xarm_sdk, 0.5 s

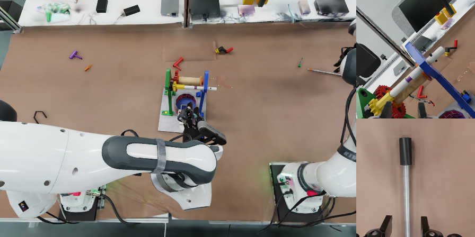R 581 -848 61, -1 5 -100, -96 26 2, 36. L 249 -13 302, 95 -3 -30, -23 -71 -66, 31. Camera -10 28 930, 33 2 -94, 0 -100 -3
right.set_servo_cartesian([581.4, -847.9, 61.1, 178.8, 2.4, -105.2])
right.set_gripper_position(356)
left.set_servo_cartesian([248.6, -13.4, 302.3, -114.6, -43.1, -74.3])
left.set_gripper_position(306)

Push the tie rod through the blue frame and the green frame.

right.set_servo_cartesian([584.3, -849.1, 33.8, 179.7, 2.5, -105.3])
right.set_gripper_position(363)
left.set_servo_cartesian([248.6, -13.6, 302.4, -114.6, -43.2, -74.3])
left.set_gripper_position(300)
